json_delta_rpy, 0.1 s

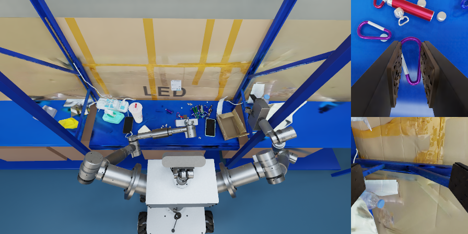R 397 -413 416, 92 2 -38, 38 -2 92, 78. L 460 -58 46, 47 4 -88, 8 -100 0, 16. Camera -196 48 1307, 49 -3 -87, -2 -100 2

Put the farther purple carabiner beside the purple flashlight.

{"left": {"position": {"x": -11.8, "y": 17.1, "z": 3.8}, "grip": 0.12}}
